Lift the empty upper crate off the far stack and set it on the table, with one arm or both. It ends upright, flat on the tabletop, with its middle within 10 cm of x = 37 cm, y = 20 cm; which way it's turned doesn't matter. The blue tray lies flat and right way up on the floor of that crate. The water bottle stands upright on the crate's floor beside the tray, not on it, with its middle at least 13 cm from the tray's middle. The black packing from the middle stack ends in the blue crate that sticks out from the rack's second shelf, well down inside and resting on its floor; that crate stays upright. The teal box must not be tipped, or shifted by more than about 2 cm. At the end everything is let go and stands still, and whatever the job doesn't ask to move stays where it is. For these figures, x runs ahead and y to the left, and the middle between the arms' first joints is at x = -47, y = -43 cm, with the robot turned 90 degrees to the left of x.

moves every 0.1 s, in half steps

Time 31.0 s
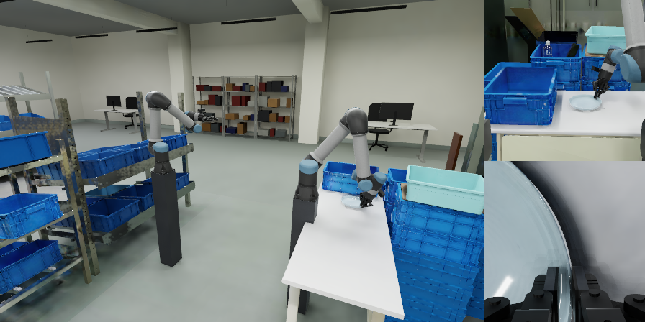C517 R713716668490591541523542412008 L443584819593512464464500407085

R500484502500500500492
R500452502
R502418501
R501368504
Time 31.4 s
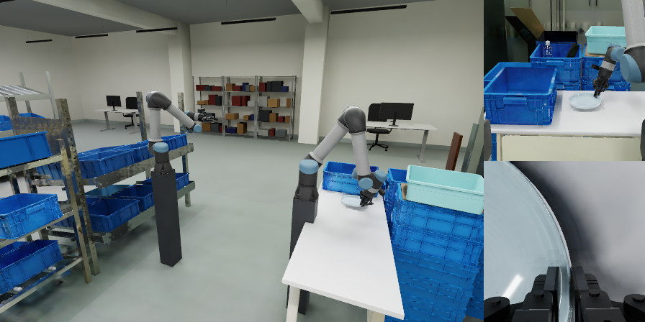C517 R713712668490591541523542412007 L443584819593512464464500407085

R501326504
R499288506
R500264508
R504268524
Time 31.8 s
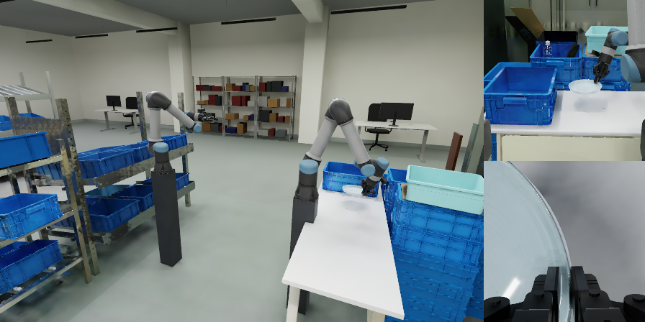C517 R713689669490591541523543412007 L443584819593512464464500407085

R507280539
R513328571
R519372596
R521422596
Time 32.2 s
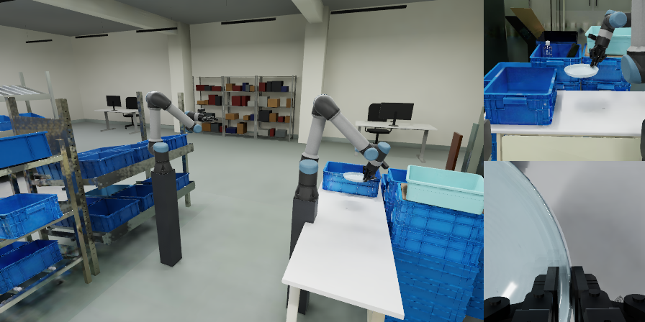C517 R715668676490591541523542412007 L443584819593512464464500407085

R520456590
R515476564
R510488541
R506494523
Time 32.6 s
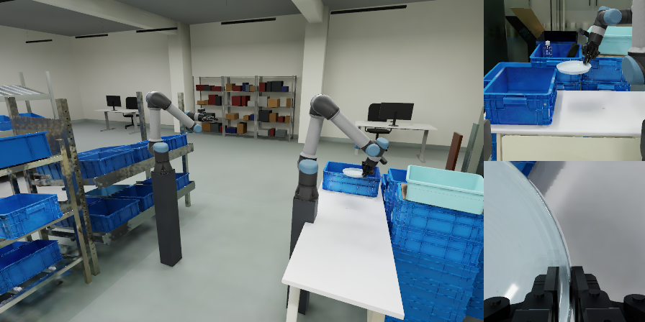C517 R717664685490591541523542412007 L443584819593512464464500407085

R505496511
R503496505
R502496501
hold
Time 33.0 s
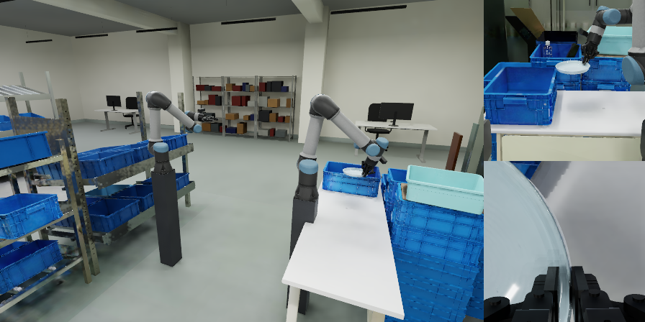C517 R717664686490591541523542412007 L443584819593512464464500407085

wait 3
R502500510500498500493
R505500519500496500493
R510500551500490500493
R515500579500484502493
R523502622500476502493
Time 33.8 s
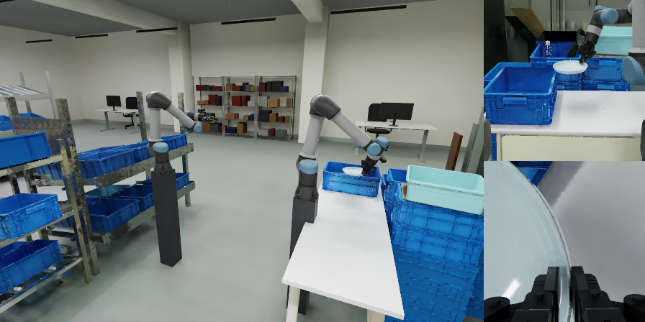C517 R718663691489591541526542413007 L443584819593512464464500407085

R530502657502470501493
R536502691502464501493
R539502715502460501493
R543502728502456501493
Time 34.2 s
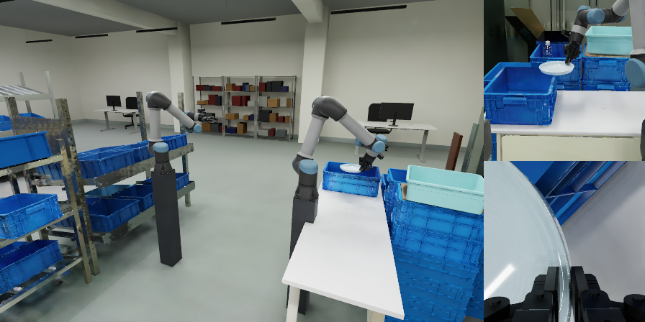C517 R723663712483590540538543418007 L443584819593512464464500407085

R543502739500454502493
R544506740500454502493
R541508739500454502493
R538530717500458502493
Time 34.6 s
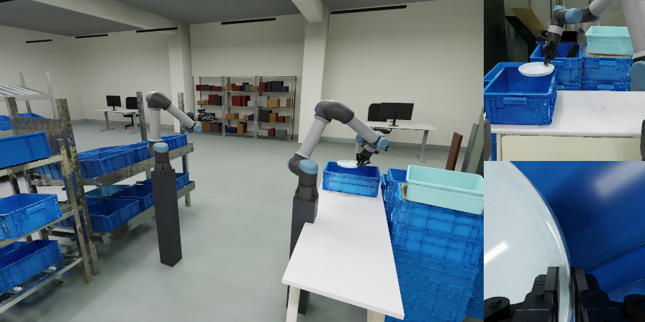C517 R729663740475590536553544427007 L443584819593512464464500407085

R533550696500462502493
R524588653500470502493
R518620617500478502493
R510658576500486502493
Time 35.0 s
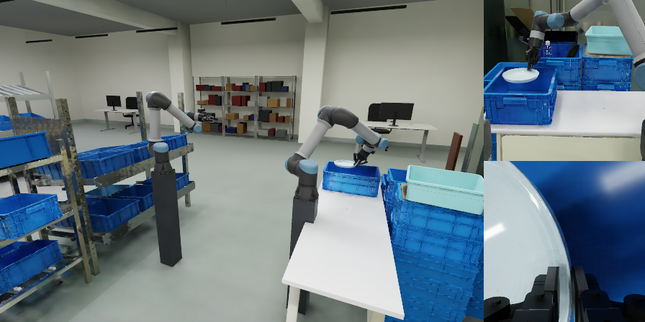C517 R733671760470590533562544435007 L443584819593512464464500407085

R506684544500492502493
R502694524
R500694510
R499676504
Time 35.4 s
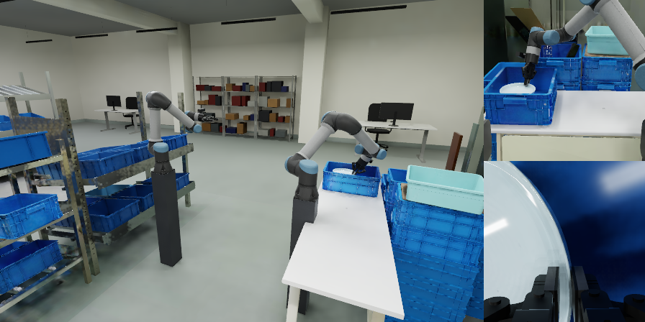C517 R734693764469589532563545436007 L443584819593512464464500407085

R496658501
R496624499
R494596499
R494568499
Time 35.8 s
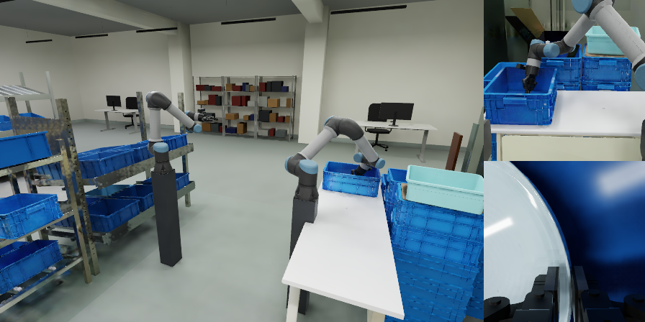C517 R734708764469589532563545436007 L443584819593512464464500407085

R494548499
R496532499500498500520
R496520499500498500520
R496514499500498500520
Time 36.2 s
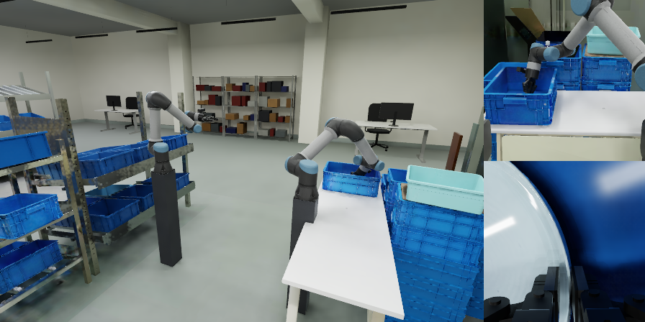C517 R734712764469589532563545437010 L443584819593512464464500407085

R496510499500498500520
R496508499500500500514
R496508499
R498506499
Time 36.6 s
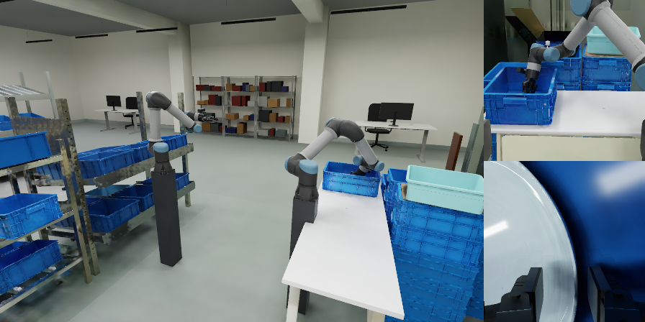C517 R733712764469589532563545437027 L443584819593512464464500407085

R498504499
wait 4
R503492497
R505486497
R512462491
